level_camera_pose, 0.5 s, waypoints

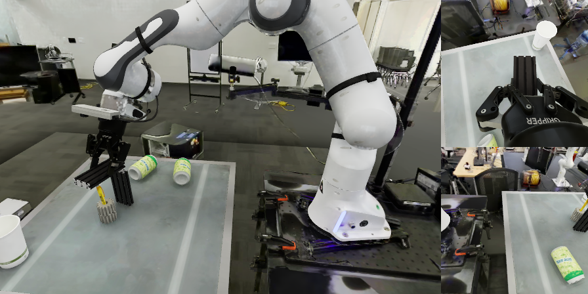R -348 404 608, -21 84 -49, -93 -1 37, 61. Camera 573, 1 47 88, 100 -1 0
R413601402479584451407499537061

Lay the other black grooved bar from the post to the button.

R414604402480585451407500538021
